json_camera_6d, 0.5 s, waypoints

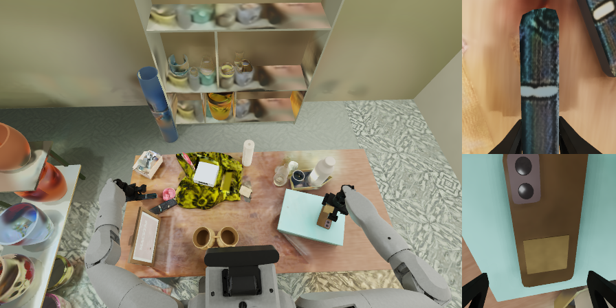R 556 295 1302, 6 53 84, -86 -40 31, 88. L -554 262 1456, 34 45 83, 14 85 -51, 31. Camera 1452, 1 -50 -87
{"right": {"position": [0.556, 0.295, 1.302], "rotation": [-0.501, 0.746, -0.437, -0.863, -0.399, 0.308], "gripper": 0.088}, "left": {"position": [-0.554, 0.262, 1.456], "rotation": [0.931, -0.290, -0.223, 0.141, 0.847, -0.512], "gripper": 0.031}}

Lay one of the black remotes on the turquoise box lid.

{"right": {"position": [0.612, 0.276, 1.291], "rotation": [-0.636, 0.610, -0.472, -0.772, -0.511, 0.379], "gripper": 0.088}, "left": {"position": [-0.564, 0.217, 1.399], "rotation": [0.950, -0.249, -0.190, 0.080, 0.780, -0.621], "gripper": 0.015}}
